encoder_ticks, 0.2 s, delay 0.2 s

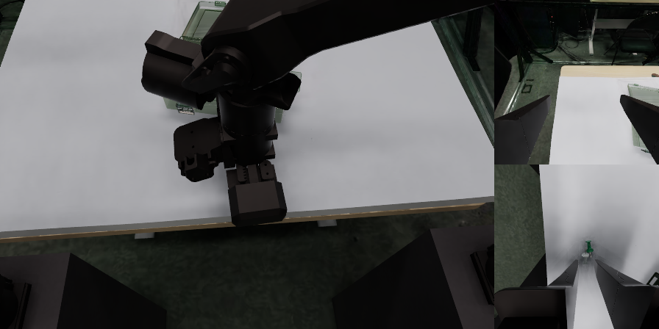R joints 63 112 75 -53 0 -31, 157 -1 17, 0 0 -100, 100 7 0, 20. L joints 1 70 75 -43 0 0, 357 315 289, 78 1 -62, 1 -100 0, 86. Camera -67 17 454, 49 -3 -87, -7 -100 0
2768,3318,2898,1441,2052,1696,20,2059,2846,2899,1557,2053,2054,86

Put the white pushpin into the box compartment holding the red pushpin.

2768,3320,2892,1449,2052,1696,0,2059,2846,2899,1557,2053,2054,86
